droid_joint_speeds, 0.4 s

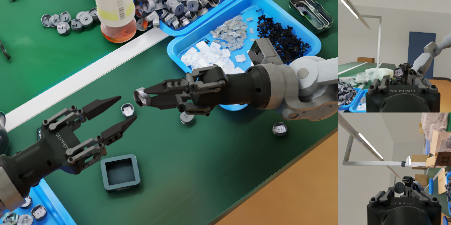R joints -22 34 -57 97 135 -20 -47, 429 -18 267, 32 91 25, 8 24 -97, 25. L joints -5 -33 80 -86 -87 -33 57, 430 29 268, 0 -100 7, -100 1 7, 43. Camera 36 217 954, 43 -30 -85, -57 -82 0

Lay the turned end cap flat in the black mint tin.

[0.00, 0.00, 0.00, 0.00, 0.00, 0.00, 0.00, 0.81, 0.06, -0.06, -0.12, -0.04, 0.09, 0.08, -0.13, 0.58]
